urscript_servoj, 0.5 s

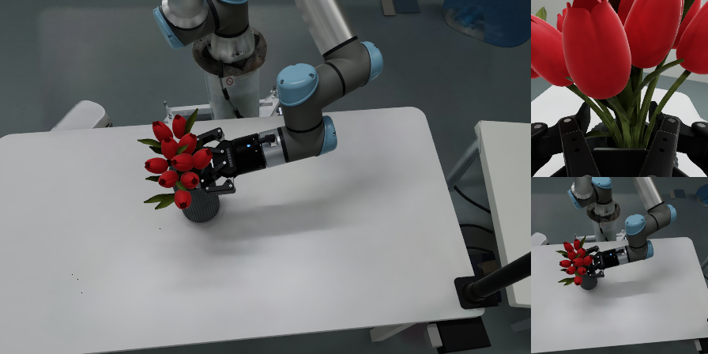R joints 148 -113 -99 -127 24 153, 547 169 217, 57 -81 -16, -80 -59 13, 62. Camera 871 486 987, -43 -18 -88, -40 92 1
servoj([2.5783, -1.9703, -1.7260, -2.2132, 0.4219, 2.6674])
rq_move(76)

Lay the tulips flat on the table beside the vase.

servoj([2.5496, -1.8951, -1.5859, -2.3994, 0.3945, 2.6389])
rq_move(188)
